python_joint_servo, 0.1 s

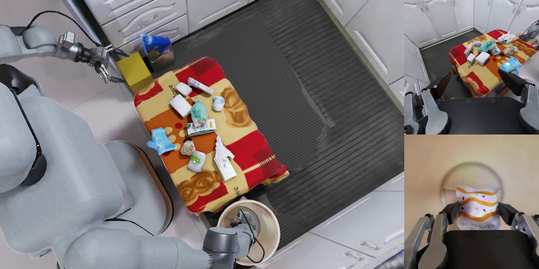R joints -14 60 -122 33 89 1 -13, 365 -452 255, 12 -7 -99, 78 -61 14, 78. L joints 149 -46 -78 -126 -42 0 30, 252 330 728, 65 -43 -62, -55 -83 0, 100. Camera 269 -211 1700, 10 18 -98, 87 -50 0
right.servo_j([-0.250, 1.053, -2.134, 0.585, 1.558, 0.013, -0.223])
right.gripper.move(0.078)
left.servo_j([2.600, -0.799, -1.363, -2.198, -0.736, 0.000, 0.532])
left.gripper.move(0.100)

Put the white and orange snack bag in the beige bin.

right.servo_j([-0.312, 1.083, -2.119, 0.486, 1.571, 0.027, -0.255])
right.gripper.move(0.067)
